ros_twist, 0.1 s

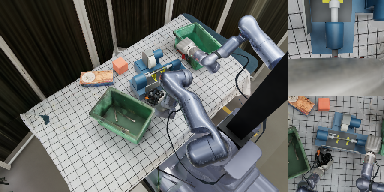R 484 -231 158, 9 -1 -100, 98 -17 9, 34, tips -13 92 121, -28 121 144, -27 72 89, -41 85 76, -54 84 63. L 430 81 54, 74 53 -42, 6 -67 -74, 24, tips 1 99 112, 18 122 136, 22 85 85, 38 88 75, 62 88 84. Camera -26 490 1081, 41 -34 -85, -63 -77 0

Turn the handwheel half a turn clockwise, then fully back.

right_twist: {linear: {x: -0.002, y: 0.013, z: -0.004}, angular: {x: 0.03, y: 0.00, z: 0.03}}
right_gripper: {position: 0.043}
right_thumb: {thumb_x: 0.000, thumb_y: 0.000, thumb_z: 0.000}
right_index: {index_x: 0.000, index_y: 0.000, index_z: 0.000}
right_middle: {middle_x: 0.000, middle_y: 0.000, middle_z: 0.000}
right_ring: {ring_x: 0.000, ring_y: 0.000, ring_z: 0.000}
right_little: {little_x: 0.000, little_y: 0.000, little_z: 0.000}
left_twist: {linear: {x: 0.000, y: 0.000, z: 0.000}, angular: {x: 0.00, y: 0.00, z: 0.00}}
left_gripper: {position: 0.012}
left_thumb: {thumb_x: 0.000, thumb_y: 0.000, thumb_z: 0.000}
left_index: {index_x: 0.000, index_y: 0.000, index_z: 0.000}
left_middle: {middle_x: 0.000, middle_y: 0.000, middle_z: 0.000}
left_ring: {ring_x: 0.000, ring_y: 0.000, ring_z: 0.000}
left_little: {little_x: 0.000, little_y: 0.000, little_z: 0.000}
